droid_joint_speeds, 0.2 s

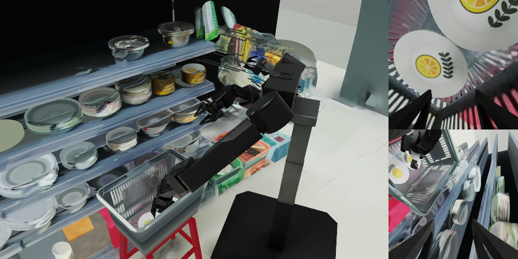R joints -27 27 38 -126 11 55 37, 362 -9 -8, 58 67 -46, 47 19 86, 50. L joints 46 -30 -97 47 34 -22 -34, 428 309 -397, 14 12 -98, -93 -31 -17, 58. Camera -118 1235 844, 31 -77 -56, -93 -37 0

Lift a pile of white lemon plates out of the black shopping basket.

[-0.41, -0.11, 0.27, 0.05, -0.06, 0.41, 0.02, 0.50, 0.00, 0.13, -0.08, -0.22, -0.05, -0.12, 0.02, 0.41]
